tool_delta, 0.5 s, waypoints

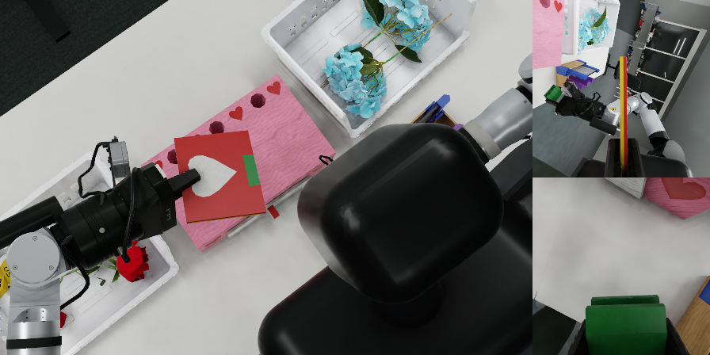R 204 1267 183, -17 98 1, 39 6 92, 56. L -111 946 178, 81 29 51, 9 -92 38, 5. Camera 1354, 0 98 19, 100 0 0

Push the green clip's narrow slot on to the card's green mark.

R626491336532504462459 L500500500500500500495
